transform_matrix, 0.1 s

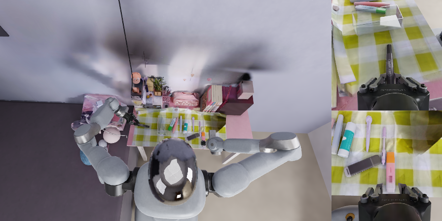R 342 -264 52, 34 1 -94, 2 -100 0, 38. L 488 257 15, -11 -56 -82, -98 20 0, 20. Camera -94 15 1361, 47 2 -88, 4 -100 0
right matrix: 0.940 0.022 0.340 0.342 0.019 -1.000 0.011 -0.264 0.340 -0.003 -0.940 0.052; gripper: 0.038
left matrix: -0.162 -0.980 -0.113 0.488 -0.808 0.197 -0.555 0.257 0.567 0.001 -0.824 0.015; gripper: 0.020

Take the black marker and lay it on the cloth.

right matrix: 0.940 0.021 0.340 0.355 0.019 -1.000 0.009 -0.265 0.340 -0.002 -0.941 0.038
left matrix: -0.162 -0.980 -0.113 0.488 -0.808 0.197 -0.555 0.257 0.566 0.001 -0.824 0.016; gripper: 0.030
